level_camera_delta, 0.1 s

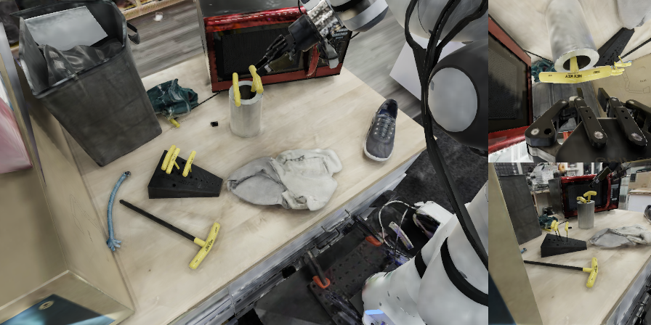R 46 524 656, -75 64 -16, 3 -20 -98, 31. Camera 760, 0 83 56, 100 0 0

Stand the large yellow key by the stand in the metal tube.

R470491467499506487499
